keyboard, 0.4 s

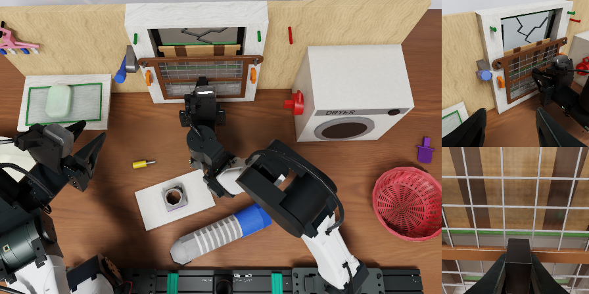R -42 773 421, -3 1 100, 100 0 3, 16. L -229 613 242, 49 21 84, 86 0 -50, 41. Camera 914, 0 94 33, 100 0 0

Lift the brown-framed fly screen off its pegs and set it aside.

R> d1 f1 s24 x16
